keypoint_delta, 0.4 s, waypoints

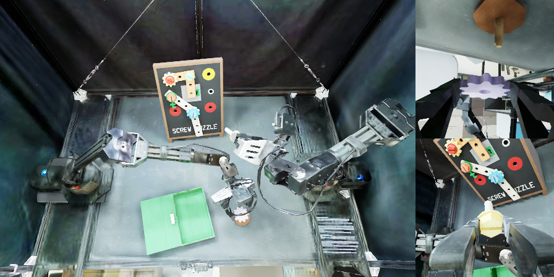R 88 594 301, -47 47 75, 79 60 11, 24. L 118 863 130, 32 63 -71, 90 4 44, 52. Camera 962, 0 90 44, 100 0 0

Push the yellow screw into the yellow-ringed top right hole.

R499502498518515503481486498 L502508501468499485540505521
